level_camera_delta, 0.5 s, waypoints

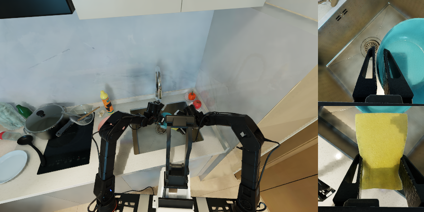R 132 742 452, -38 86 34, 66 0 75, 42. L 9 757 564, 36 65 67, 82 13 -56, 6. Camera 883, 0 76 65, 100 1 0

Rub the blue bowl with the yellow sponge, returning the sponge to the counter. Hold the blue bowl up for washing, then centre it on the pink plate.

R500504498499499500458 L500503499499500501494
